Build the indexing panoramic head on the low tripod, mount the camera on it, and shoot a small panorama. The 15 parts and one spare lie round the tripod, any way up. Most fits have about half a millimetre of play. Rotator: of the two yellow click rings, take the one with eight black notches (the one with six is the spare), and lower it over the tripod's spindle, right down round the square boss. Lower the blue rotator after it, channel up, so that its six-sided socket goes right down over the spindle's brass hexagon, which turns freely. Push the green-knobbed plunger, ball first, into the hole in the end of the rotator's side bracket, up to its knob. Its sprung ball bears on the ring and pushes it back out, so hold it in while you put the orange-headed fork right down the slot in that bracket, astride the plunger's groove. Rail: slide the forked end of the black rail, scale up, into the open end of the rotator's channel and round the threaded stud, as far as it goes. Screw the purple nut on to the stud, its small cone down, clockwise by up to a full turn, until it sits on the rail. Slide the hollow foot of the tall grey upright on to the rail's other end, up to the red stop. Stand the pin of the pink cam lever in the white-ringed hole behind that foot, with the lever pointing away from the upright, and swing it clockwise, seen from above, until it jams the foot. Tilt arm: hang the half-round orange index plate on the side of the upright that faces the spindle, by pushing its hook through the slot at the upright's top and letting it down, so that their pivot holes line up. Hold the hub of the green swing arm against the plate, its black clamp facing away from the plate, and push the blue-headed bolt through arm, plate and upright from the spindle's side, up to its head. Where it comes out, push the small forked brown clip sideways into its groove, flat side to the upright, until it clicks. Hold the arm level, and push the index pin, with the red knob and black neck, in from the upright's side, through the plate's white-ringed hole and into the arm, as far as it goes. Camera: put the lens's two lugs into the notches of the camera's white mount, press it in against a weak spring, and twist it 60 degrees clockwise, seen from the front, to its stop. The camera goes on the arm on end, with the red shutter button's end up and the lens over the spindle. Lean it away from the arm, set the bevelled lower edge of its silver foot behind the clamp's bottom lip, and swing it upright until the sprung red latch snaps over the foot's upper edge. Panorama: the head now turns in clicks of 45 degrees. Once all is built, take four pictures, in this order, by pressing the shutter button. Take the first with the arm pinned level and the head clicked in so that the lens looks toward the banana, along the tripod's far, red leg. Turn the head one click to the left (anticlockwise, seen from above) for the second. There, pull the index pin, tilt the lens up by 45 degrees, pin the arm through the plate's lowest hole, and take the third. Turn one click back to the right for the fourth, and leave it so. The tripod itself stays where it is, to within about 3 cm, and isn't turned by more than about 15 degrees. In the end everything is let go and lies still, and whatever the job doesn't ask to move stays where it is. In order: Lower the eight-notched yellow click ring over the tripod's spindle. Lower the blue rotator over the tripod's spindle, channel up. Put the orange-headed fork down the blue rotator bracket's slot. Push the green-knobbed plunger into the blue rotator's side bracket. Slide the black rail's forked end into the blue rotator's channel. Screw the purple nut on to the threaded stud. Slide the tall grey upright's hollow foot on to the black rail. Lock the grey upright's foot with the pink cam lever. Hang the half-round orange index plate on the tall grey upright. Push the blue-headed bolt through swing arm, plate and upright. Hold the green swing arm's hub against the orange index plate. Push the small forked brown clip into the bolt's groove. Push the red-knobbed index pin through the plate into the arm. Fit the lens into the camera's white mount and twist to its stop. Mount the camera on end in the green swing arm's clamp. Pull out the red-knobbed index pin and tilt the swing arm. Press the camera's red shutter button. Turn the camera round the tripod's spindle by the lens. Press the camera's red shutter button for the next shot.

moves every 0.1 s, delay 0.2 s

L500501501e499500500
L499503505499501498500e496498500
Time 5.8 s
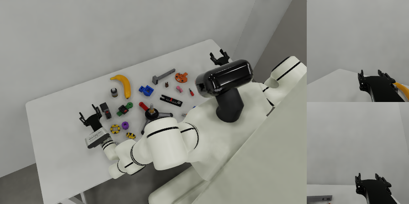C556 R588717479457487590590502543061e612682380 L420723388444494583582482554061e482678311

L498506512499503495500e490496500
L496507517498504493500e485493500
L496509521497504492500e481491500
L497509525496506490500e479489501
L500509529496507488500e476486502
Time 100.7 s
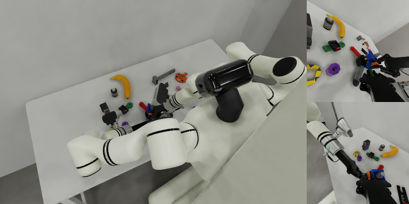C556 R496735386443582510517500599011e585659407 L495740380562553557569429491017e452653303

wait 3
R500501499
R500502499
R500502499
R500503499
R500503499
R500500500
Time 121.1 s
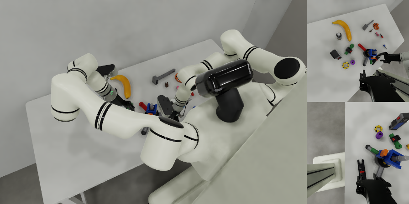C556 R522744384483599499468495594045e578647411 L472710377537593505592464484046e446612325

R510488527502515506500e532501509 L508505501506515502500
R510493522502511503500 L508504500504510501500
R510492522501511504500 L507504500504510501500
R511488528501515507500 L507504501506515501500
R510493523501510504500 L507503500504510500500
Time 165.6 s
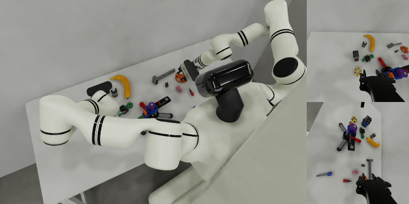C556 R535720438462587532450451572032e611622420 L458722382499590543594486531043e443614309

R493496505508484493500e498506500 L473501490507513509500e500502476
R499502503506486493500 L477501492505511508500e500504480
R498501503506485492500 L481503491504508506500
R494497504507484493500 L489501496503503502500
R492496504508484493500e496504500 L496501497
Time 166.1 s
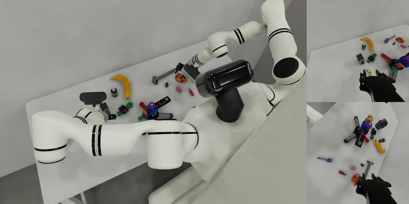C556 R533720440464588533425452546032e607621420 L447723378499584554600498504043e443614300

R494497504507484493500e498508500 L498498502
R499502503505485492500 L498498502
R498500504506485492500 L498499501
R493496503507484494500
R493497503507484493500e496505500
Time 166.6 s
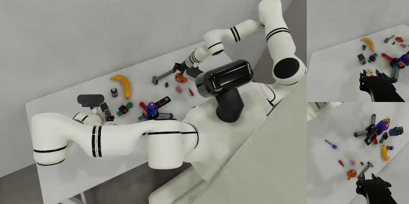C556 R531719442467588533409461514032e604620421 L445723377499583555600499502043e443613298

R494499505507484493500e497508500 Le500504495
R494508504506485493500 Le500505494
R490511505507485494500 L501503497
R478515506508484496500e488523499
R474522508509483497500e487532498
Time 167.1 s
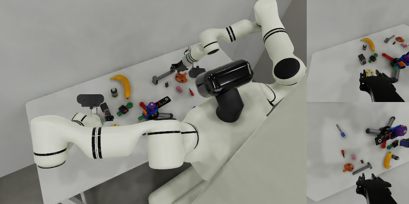C556 R527719445468588535406474480032e600622420 L445723377499584555600500503043e443614297

R488520502504492498500
R487519501504492498500
R478521507507487498500
R482517504505490499500e492525495
R484515502504493499500e495526494
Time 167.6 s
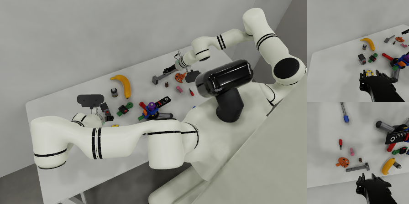C556 R517728449464585539412483455032e594631420 L445723377499583555600499503043e443615297

R490521504504494498500 Le500504495
R489520502504494498500 Le500505495
R489515501503494499500 L501502497
R493509500502496500500e499514495
R496507501e501514495
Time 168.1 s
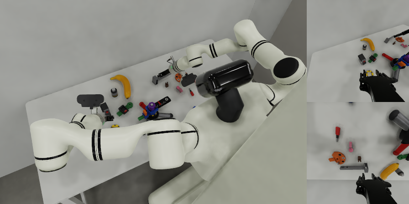C556 R510736451460582541419489442032e589641417 L445723377499583555600499503043e443616296

R501511501
R500510501500500499500
R497508500
R498508500
R497507500e500511495
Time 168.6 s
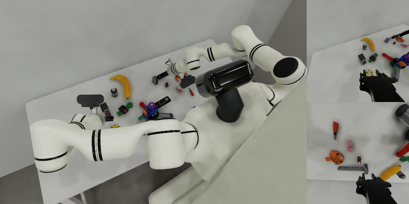C556 R508740452460582541420491440032e588646415 L445723377499583555600499503043e443616295

R498506500500499500500e501511496
R502507499
R501503500
hold
hold
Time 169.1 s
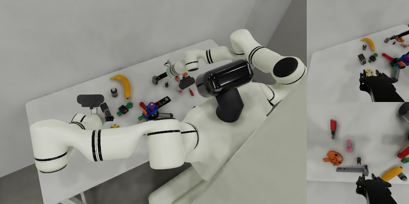C556 R507742452459582541421491440032e587649413 L445723377499583555600499503043e443616295

R499503501
R498506503
R498505502
R497504501
R496505502
R498504501
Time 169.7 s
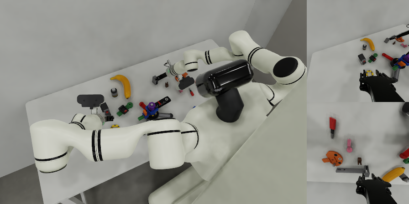C556 R507744454459582541421491440032e586650413 L445723377499583555600499503043e443616295

R497503501
R496505502
R497504501
R497504500
R496505502
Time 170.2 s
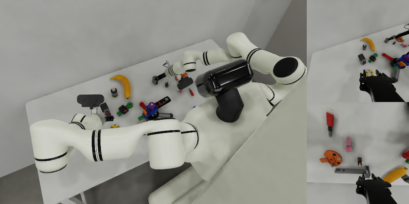C556 R506746455459582541421491440032e584651411 L445723377499583555600499503043e443616295

R497504502
R497503500
R498503501
R498503501
R497503501
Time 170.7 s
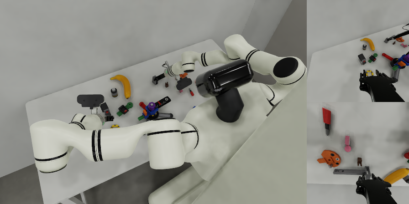C556 R505748456459582541421491440032e582653410 L445723377499583555600499503043e443616295

R498502500e499505497
Re501505498
R502502499
R501502499
hold
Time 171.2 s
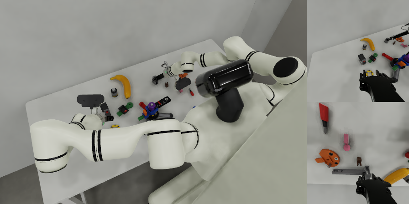C556 R504748456459581541421491440032e581654409 L445723377499583555600499503043e443616295

hold
hold
R501500501501500500468
R501500501501500500468
R500501499500499500481
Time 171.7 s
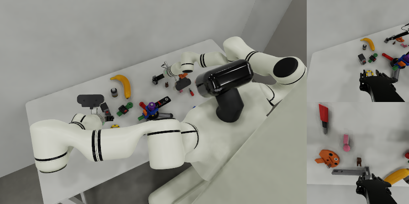C556 R504749456459581541421491439025e581654409 L445723377499583555600499503043e443616295

R500500499500500500481
R500500499499501500481
hold
hold
hold
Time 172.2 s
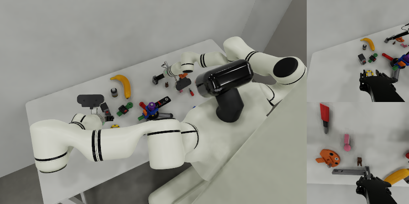C556 R504749456459581541421491439019e581654409 L445723377499583555600499503043e443616295

hold
R501491498500499500490 L507501498499503501500
R502481497 L514502496498506502500
R508478491505497500490 L520504493497509501500
R515480483508495499490 L523505491496510501500
R518485477507493498490 L523502495497510502500
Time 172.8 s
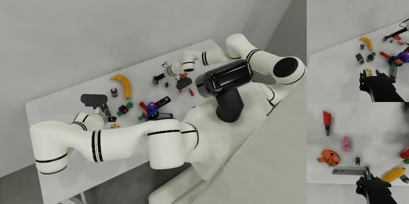C556 R504745453459581541422491439019e584652411 L449724376501585553600501496043e443616295

R520486479507494499490 L523503495497511502500
R520488477508494499490 L524505493497511501500
R520490475508494499490 L524504493497510501500e500505501
R512493484505496499490 L516503495498507501500e500506498
R512493484506494499490 L519504493498508500500
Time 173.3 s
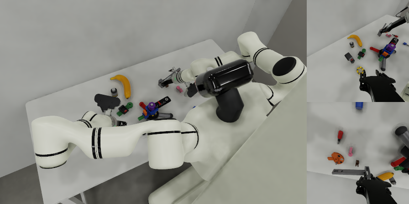C556 R513737440455577546429501430019e597652413 L461726372509588547597503477043e443616298

R515489479509491499490 L525505491498511500500
R517491476508491499490 L526504493498511500500
R513492482509490500490e525515490 L527505492498512501500
R512493485510489500490e528516487 L532506490498514500500
R511497489507493500490 L526505492498511500500
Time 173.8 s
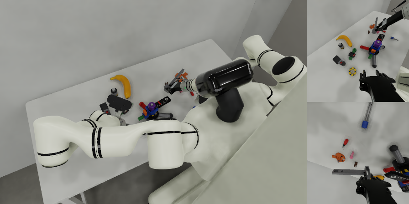C556 R520733428450571549440512421019e605655412 L473728368516590542592502460043e442618299

R508498493508491500490 L524504494499511500500e500512502
R506497495511487500490 L530505491499514500500e500514503
R504498497507491500490e524509487 L523505491498508498500
R503498499508491500490e526511484 L515503495499506499500
R505501496510488501490 L513503497500507500500e501509501
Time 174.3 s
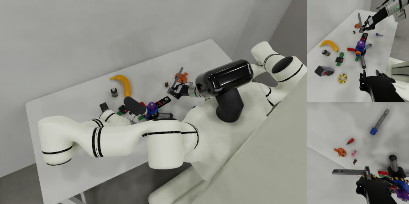C556 R524732423441564549457526414019e615660408 L487731363525591534580501440043e442623302

R506503498513487500490 L510502497500505500500e501510498
R506500501515487500490 L504501498
R505501499514487500490e526508479
R506501499515487500490e528510474
R509504497515489500490
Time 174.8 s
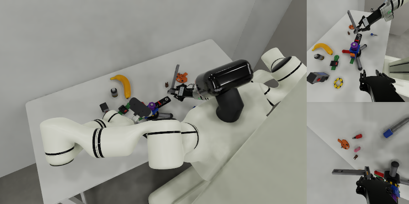C556 R525731421429553547476544414019e625662401 L492732362527591532576500435043e442626302

R507504497515489500490
R506502497516489500490 Le501506496
R505502496517489500490e512509478 Le501506495
R505502496518490500490e509510479 L501501498
R507505494517491500490
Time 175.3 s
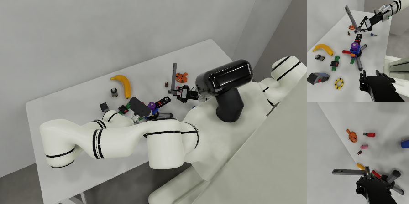C556 R527731419419539544492567426019e634666392 L492731362527591533576501435043e443626301

R505502496518491501490
R502498499519492501490
R501498498519492501490e495511489
R502499497519493502490e494513486
R505503495519494502490
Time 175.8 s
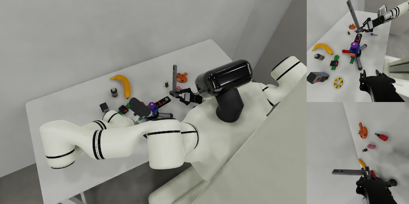C556 R529732417412524540501587450019e633670388 L492732362527591532576500435043e443627301

R503501495518494502490
R501499496519495503490
R501499495519495503490e480518482
R499499493516496502490e480517480
R499502492513498502490
